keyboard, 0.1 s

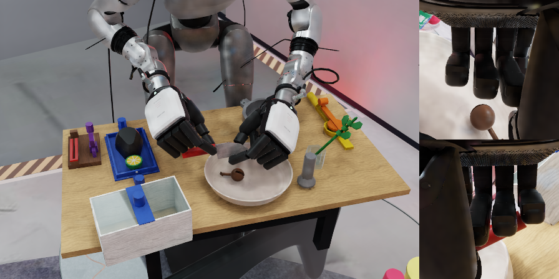R 4 613 751, 76 63 -15, 1 -23 -97, 17, tips 5 97 210, -9 159 199, -14 78 131, -32 79 122, -51 87 115. L 52 640 751, -94 32 -8, 0 23 97, 16, tips -58 -102 196, -70 -161 185, -50 -79 119, -66 -78 108, -83 -83 96. Camera 874, 0 62 79, 100 0 0

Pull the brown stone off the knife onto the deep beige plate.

R> a8 r8 w7 l2 x17 L> d10 r8 w5 z18 index 0 -1 0
